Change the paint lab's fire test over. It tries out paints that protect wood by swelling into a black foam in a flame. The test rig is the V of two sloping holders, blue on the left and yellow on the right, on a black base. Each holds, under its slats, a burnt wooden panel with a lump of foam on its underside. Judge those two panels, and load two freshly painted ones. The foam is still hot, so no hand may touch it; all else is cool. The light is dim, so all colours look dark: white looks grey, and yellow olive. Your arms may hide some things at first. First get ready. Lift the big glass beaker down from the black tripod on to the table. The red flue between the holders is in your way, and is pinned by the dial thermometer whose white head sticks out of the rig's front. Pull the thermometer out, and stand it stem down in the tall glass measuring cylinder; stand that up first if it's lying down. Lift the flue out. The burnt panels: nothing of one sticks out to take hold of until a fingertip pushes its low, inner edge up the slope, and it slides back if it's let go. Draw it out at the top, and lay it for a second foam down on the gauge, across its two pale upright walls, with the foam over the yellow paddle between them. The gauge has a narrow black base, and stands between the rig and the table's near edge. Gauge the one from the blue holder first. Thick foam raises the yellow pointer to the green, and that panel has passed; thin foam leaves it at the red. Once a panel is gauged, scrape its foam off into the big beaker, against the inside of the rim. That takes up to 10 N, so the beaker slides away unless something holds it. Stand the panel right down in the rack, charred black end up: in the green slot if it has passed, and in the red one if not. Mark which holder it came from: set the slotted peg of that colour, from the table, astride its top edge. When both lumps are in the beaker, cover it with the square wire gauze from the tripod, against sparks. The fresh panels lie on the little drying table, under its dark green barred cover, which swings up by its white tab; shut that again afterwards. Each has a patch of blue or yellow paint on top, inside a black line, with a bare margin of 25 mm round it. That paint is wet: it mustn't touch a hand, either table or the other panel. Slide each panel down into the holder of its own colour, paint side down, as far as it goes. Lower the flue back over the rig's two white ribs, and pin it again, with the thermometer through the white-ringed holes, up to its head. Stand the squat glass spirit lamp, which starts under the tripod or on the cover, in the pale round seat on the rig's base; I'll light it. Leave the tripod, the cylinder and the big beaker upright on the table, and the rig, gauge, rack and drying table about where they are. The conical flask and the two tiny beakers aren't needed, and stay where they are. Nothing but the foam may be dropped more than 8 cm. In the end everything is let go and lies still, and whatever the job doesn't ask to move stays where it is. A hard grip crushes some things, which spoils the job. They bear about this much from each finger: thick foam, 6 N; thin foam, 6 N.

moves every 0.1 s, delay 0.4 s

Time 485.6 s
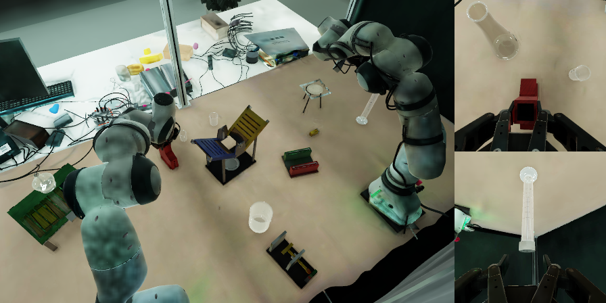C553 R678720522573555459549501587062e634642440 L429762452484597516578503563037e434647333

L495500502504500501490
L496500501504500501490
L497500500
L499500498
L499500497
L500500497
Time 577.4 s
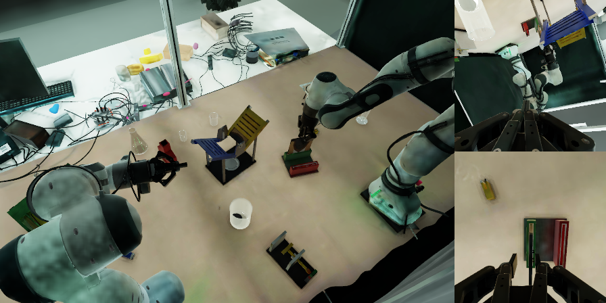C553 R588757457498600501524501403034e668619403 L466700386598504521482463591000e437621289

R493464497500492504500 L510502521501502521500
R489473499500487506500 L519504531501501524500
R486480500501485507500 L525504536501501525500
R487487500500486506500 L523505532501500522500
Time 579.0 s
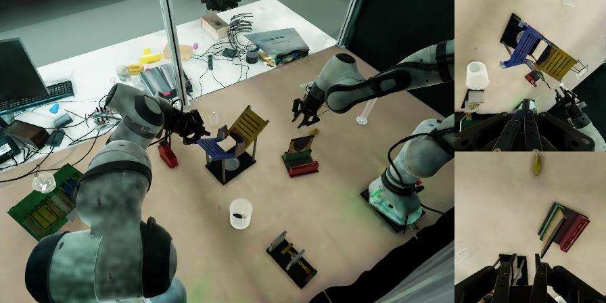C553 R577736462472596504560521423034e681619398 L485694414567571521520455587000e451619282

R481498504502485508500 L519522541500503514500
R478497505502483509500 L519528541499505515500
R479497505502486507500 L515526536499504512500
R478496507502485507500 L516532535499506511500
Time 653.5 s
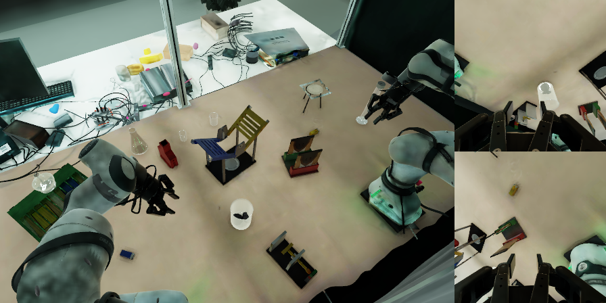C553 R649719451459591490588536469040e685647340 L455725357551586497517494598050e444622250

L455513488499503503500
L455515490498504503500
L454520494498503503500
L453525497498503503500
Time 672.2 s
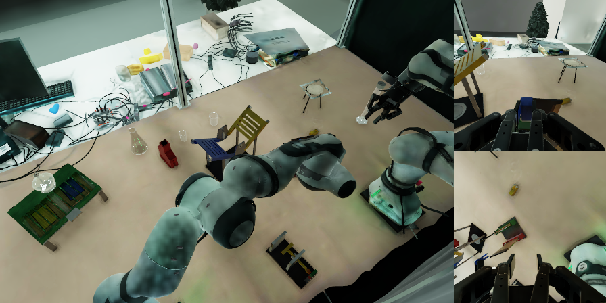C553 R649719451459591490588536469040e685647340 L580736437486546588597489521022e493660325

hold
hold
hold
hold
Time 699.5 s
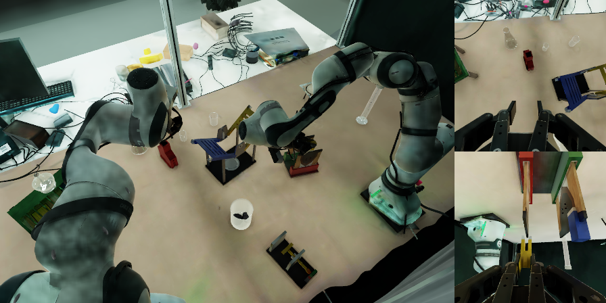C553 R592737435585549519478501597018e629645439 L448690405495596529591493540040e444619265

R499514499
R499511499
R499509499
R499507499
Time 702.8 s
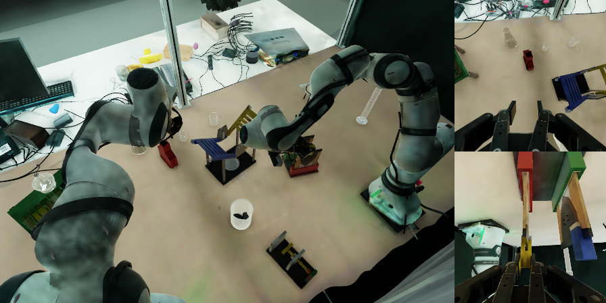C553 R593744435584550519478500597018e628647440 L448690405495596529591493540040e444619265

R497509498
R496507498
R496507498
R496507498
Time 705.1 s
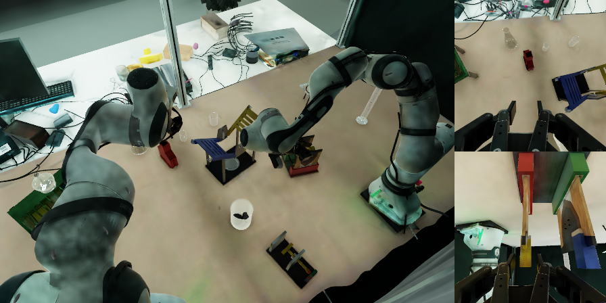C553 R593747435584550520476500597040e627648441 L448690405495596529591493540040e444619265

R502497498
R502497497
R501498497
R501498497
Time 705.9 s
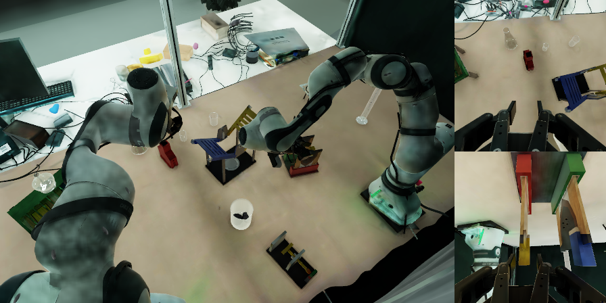C553 R592746435585550520478500597040e627649441 L448690405495596529591493540040e444619265

R456456478501514507500
R462453479501519510500
R468453482502522511500
R479456493502523513500
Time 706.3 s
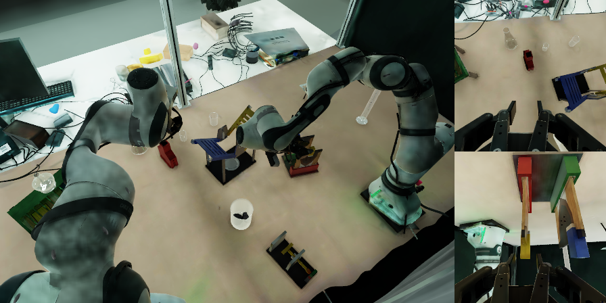C553 R588742434585550519478499598040e626649440 L448690405495596529591493540040e444619265

R489458501502522514500
R505465515501521516500e548455490
R515473525501520519500e562446484
R526485534501517520500
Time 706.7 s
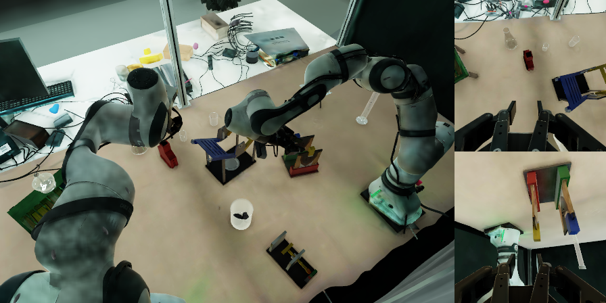C553 R577729426582557504496497600040e624649437 L448690405495596529591493540040e444619265

R537494539502513519500
R542500539502510517500
R545504538503509516500
R545506538503508515500
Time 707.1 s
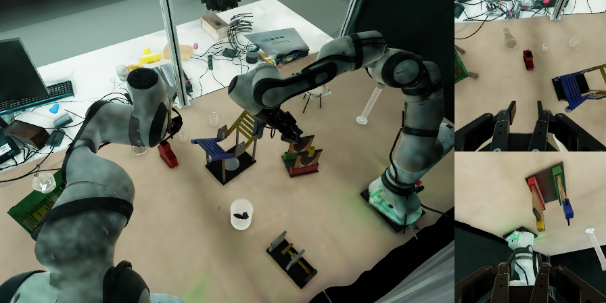C553 R574718429572568486519500598040e634641437 L448690405495596529591493540040e444619265

R545506539504508516500
R545505540504508516500
R546505542505508516500
R546504543505508516500
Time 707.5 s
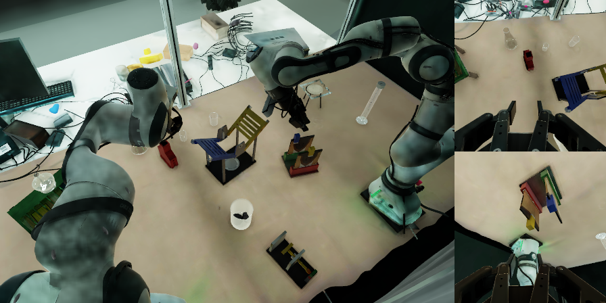C553 R582715440557578474532507594040e649629430 L448690405495596529591493540040e444619265

R545503543505509516500
R544503542504509516500
R543503542504509516500
R542503541504509516500
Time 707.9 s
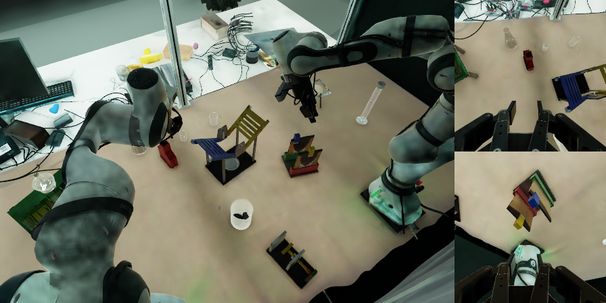C553 R592714450543584467540515590040e658622416 L448690405495596529591493540040e444619265

R541503540504509516500
R540503539503509516500
R539503539503509516500
R538503539503509517500
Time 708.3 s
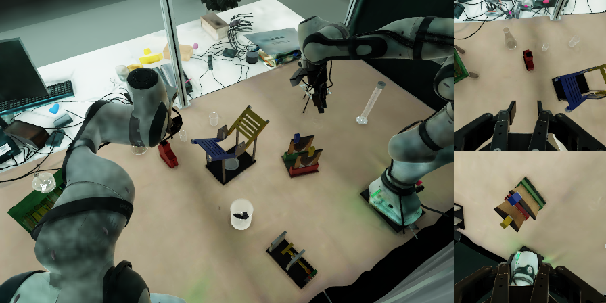C553 R602713462526589463547521586040e661620405 L448690405495596529591493540040e444619265

R538503539503509516500
R538503539503509516500
R538502539503509516500
R536502539503509516500
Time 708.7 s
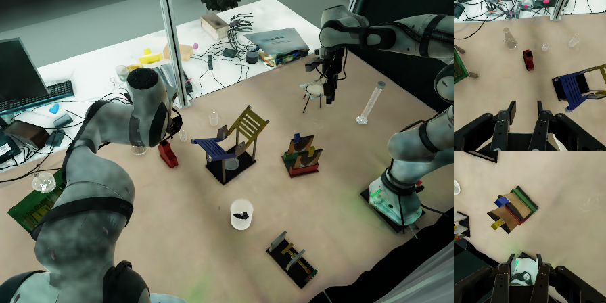C553 R612712473509591460552529580040e664619402 L448690405495596529591493540040e444619265

R536503540502509516500
R535504541502509516500
R534504542501509516500
R533502544501509516500
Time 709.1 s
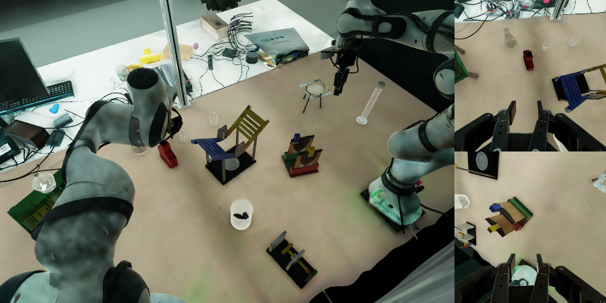C553 R622711484491591460555538574040e666619404 L448690405495596529591493540040e444619265

R532501546501510516500
R532500546501509516500
R532502546500510516500
R532503547499510516500
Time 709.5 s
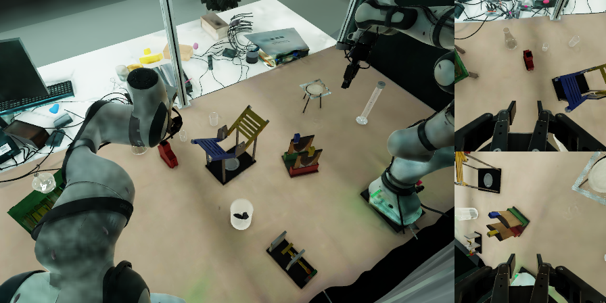C553 R632711494473588461556547568040e670619408 L448690405495596529591493540040e444619265

R528504541499509514500
R525508541497510515500
R523512542496512516500
R518511533497509513500
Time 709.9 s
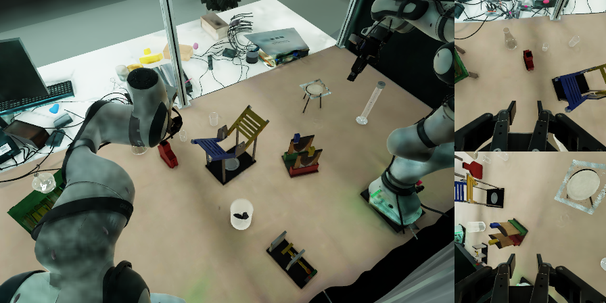C553 R640710506456583464556556561040e674620417 L448690405495596529591493540040e444619265

R516517534496511513500
R513521536495513513500
R510517528497510510500
R508524529495512510500
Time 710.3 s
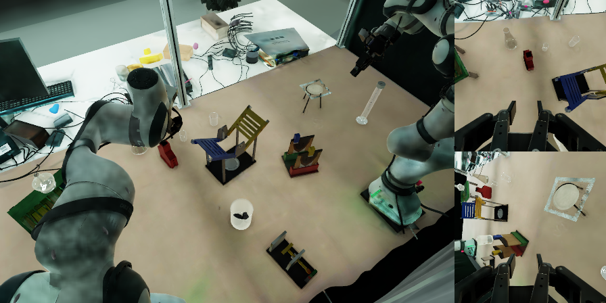C553 R646712517441574468555566552040e679623427 L448690405495596529591493540040e444619265

R505530531494515510500
R504527527495513508500
R503533529494515507500e508518528
R501536531493516507500e508520529
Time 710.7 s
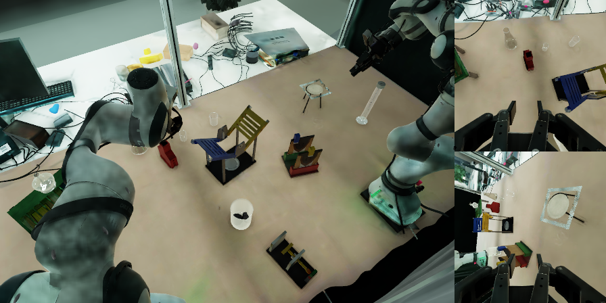C553 R648717525429564471551575542040e685627436 L448690405495596529591493540040e444619265

R501532528494514506500
R500536528493514506500
R500535528493514505500
R501534528494514505500
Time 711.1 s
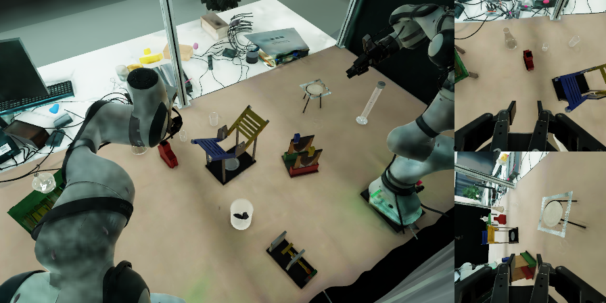C553 R647724531419554476547583530040e688631444 L448690405495596529591493540040e444619265

R503527521496511502500
R504524519496510502500
R505520517497509501500
R505519516497509501500
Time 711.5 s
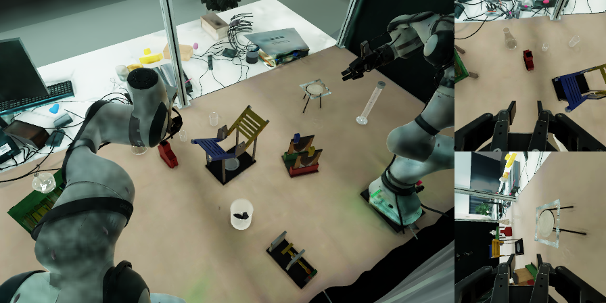C553 R645732538412545483542589518040e690637450 L448690405495596529591493540040e444619265

R506519515497508500500
R507518513498507500500
R507517512498507500500
R507516511498506500500
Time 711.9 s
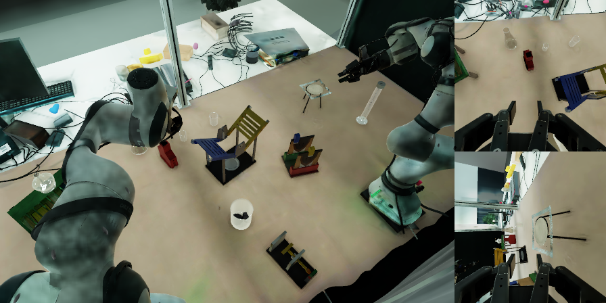C553 R644738542409540488539592510040e692641455 L448690405495596529591493540040e444619265

R507516511498506499500
R508516510499506499500
R508513509499505498500
R509511507500504498500
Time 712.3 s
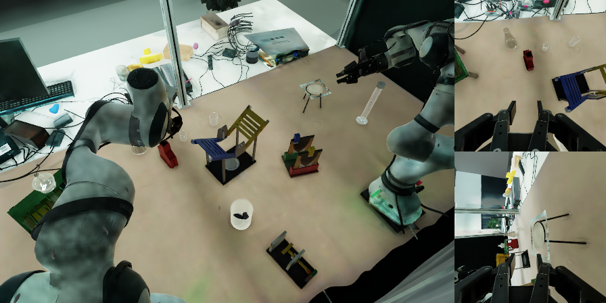C553 R643741545407537491536593505040e693643457 L448690405495596529591493540040e444619265

R509509506500504498500
R509508505500503497500
R509508504500503497500
R509509504501503497500
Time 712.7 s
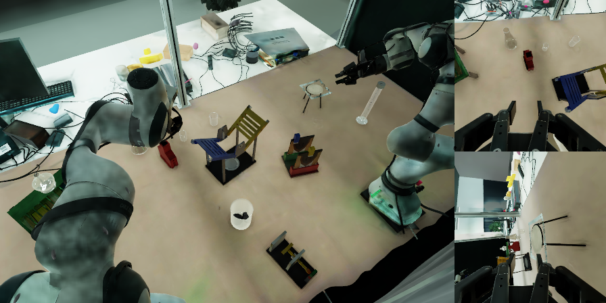C553 R642743546407535493535594503040e693645458 L448690405495596529591493540040e444619265

R508508503501503498500
R506505501
R503503499
R500501498
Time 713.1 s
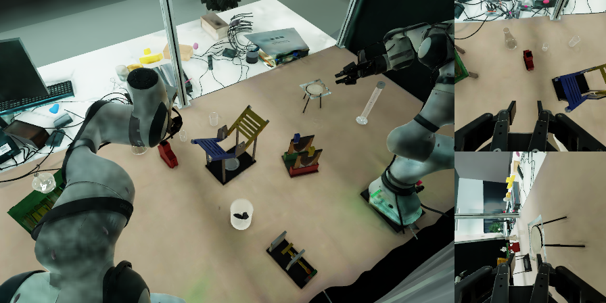C553 R643743547407536494536593502040e694645459 L448690405495596529591493540040e444619265

R499500497
R499500497
R499500497
R499499498
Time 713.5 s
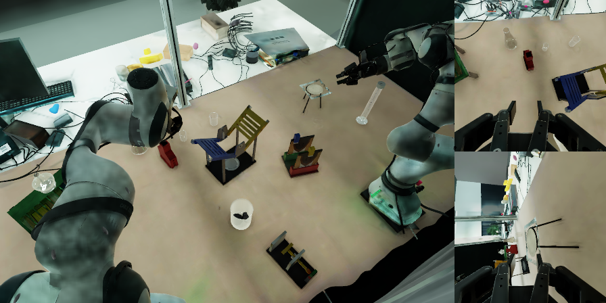C553 R645745548407537496537593502040e694645459 L448690405495596529591493540040e444619265

R499499498
R500498499
R500498499
R500498499
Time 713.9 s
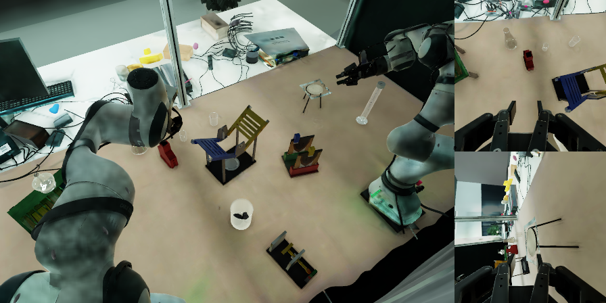C553 R645745548407537496537593501040e694645459 L448690405495596529591493540040e444619265

R500498499
R498507499499500507500
R496516499499500514500
R495525499498499521500
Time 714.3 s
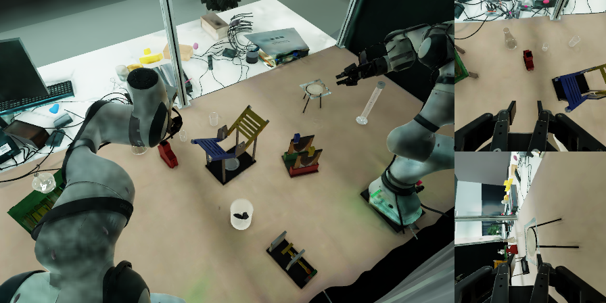C553 R645745548407537496537593502040e694645459 L448690405495596529591493540040e444619265

R494532499498498526500
R495535503498498528500
R495534507499498529500
R497524510499498522500
R499514510500498515500
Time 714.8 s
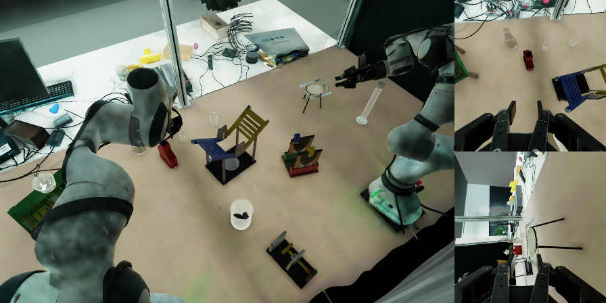C553 R643748546404528497528596501040e696649461 L448690405495596529591493540040e444619265

R501504510500498509500
R501497509501498505500
R494494506501497504500
R486495504500497503500
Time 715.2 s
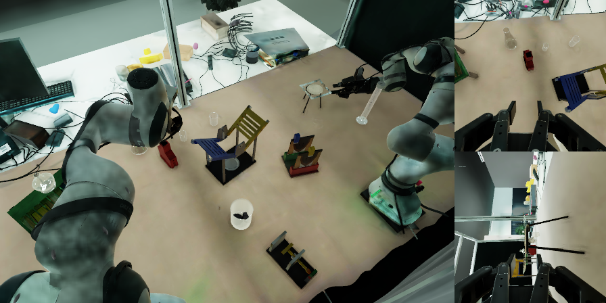C553 R642758545400506498506600500040e703663469 L448690405495596529591493540040e444619265

R481498502499498503500
R480501501
R482504500
R487506500
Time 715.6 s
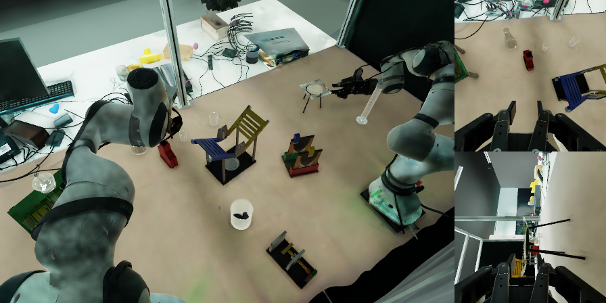C553 R641758547400502497502600501040e704668470 L448690405495596529591493540040e444619265

R489507500
R490507500
R489507500
R488508500
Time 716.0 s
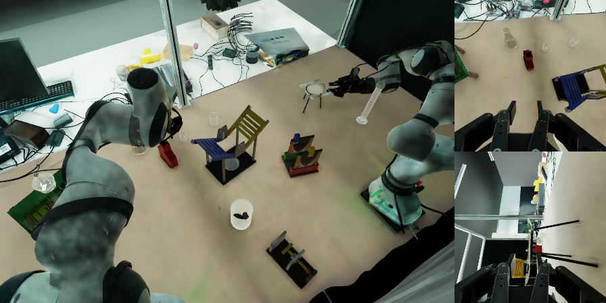C553 R636756547400499496499600502040e703668471 L448690405495596529591493540040e444619265

R487508499
R489508499
R492507499
R495507500
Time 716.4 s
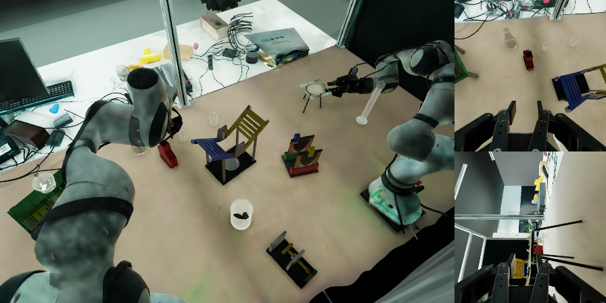C553 R634756547400498495498600502040e703668471 L448690405495596529591493540040e444619265

R497507500
R497507500
R497507500
R497506499
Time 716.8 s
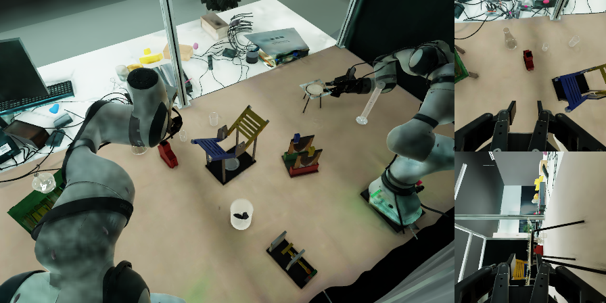C553 R632756547400498495498600501040e702668472 L448690405495596529591493540040e444619265

R498505499
R499503500
R500502500500500499460
R501501501500500499460
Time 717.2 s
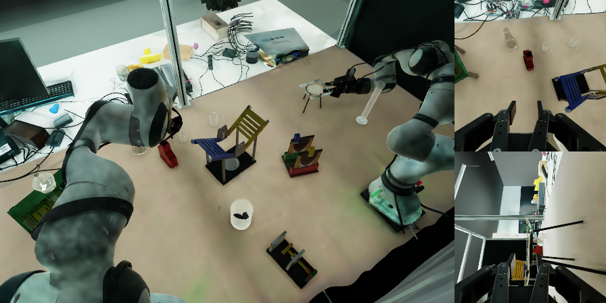C553 R631757547400499496499600501040e702668472 L448690405495596529591493540040e444619265

R502501500500500499463
R502500500500500500472
R501499500500500500482
R500499500500499500491
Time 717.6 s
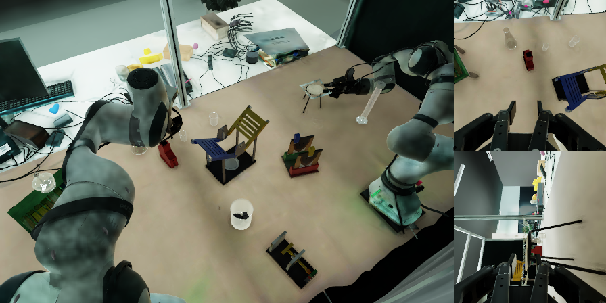C553 R630757547400499496499600500032e701668472 L448690405495596529591493540040e444619265

hold
hold
hold
hold
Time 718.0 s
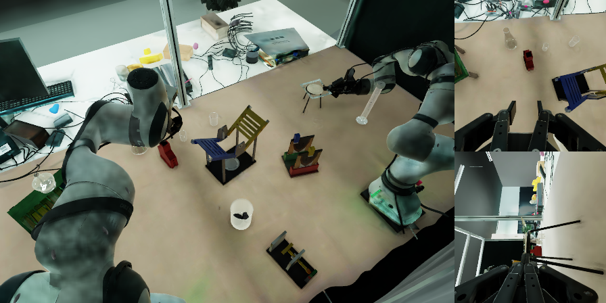C553 R631758547400500496500600500000e701668472 L448690405495596529591493540040e444619265

hold
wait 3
R501499499
R501499499
hold
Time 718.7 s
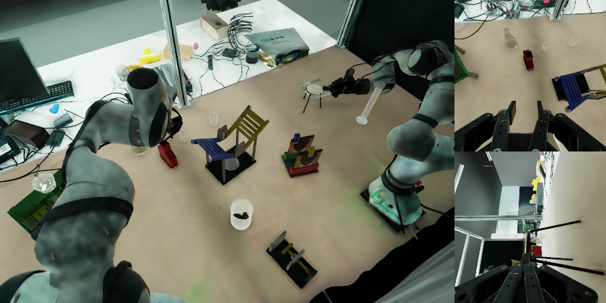C553 R630758547400500496500600500000e701668472 L448690405495596529591493540040e444619265

hold
hold
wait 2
R500479500501500499499
R499458500501499497499
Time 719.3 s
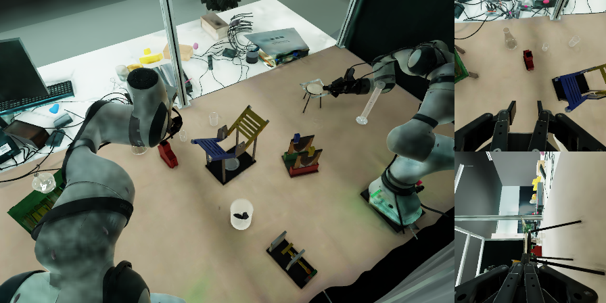C553 R631757547400500496500600500000e701668472 L448690405495596529591493540040e444619265

R493447502505497491499
R487443502508495484499
R480447499510493478499
R476455498511492474499
R475461497512493473499
R478464498512494473499
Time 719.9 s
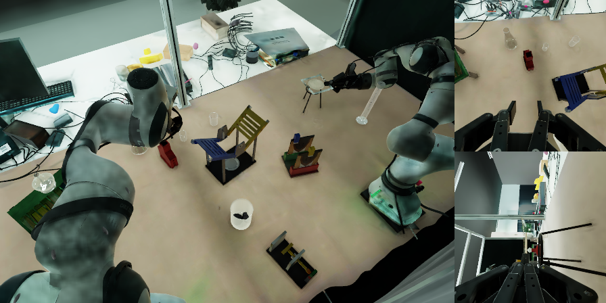C553 R631749549400502493502600503000e699663470 L448690405495596529591493540040e444619265

R481466499513494474499
R484467500513494474499
R485467503513494475499
R485466506514494475499
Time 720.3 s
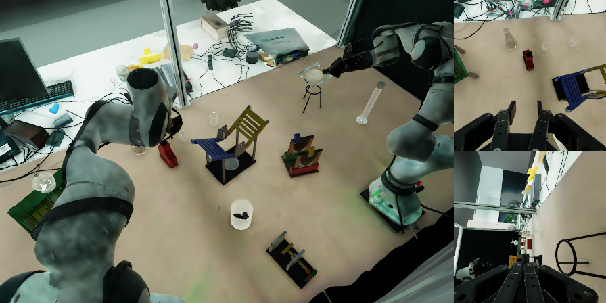C553 R624733551404524485522596515000e691649463 L448690405495596529591493540040e444619265

R485465508514494475499
R485464510514494475499
R484464511514494476499
R484464512514493477499
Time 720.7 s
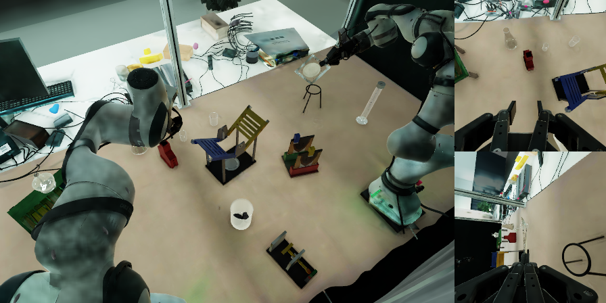C553 R617721551415548481542586528000e683640456 L448690405495596529591493540040e444619265

R483466508514493479499
R482468504513493480499
R480472493511494484499
R479474484509494487499
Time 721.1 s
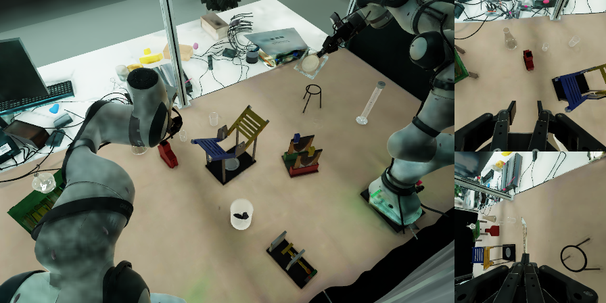C553 R612709552431570481558569542000e676635450 L448690405495596529591493540040e444619265

R487484485506496492499
R495492490503498495499
R502499496502499498499
R504504498
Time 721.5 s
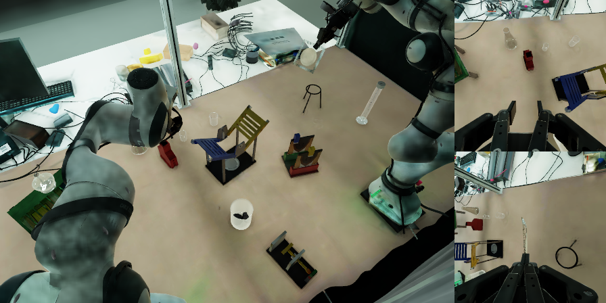C553 R605699551447584485566551554000e671633447 L448690405495596529592493540040e444619265

R504504499
R503504498
R502504498
R502503498
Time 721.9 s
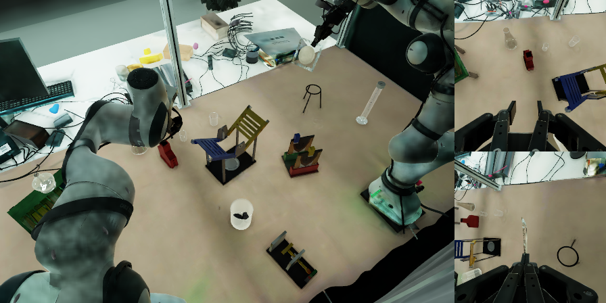C553 R602695549452587487568546557000e669631444 L448690405495596529592493540040e444619265

R501501499
hold
hold
hold
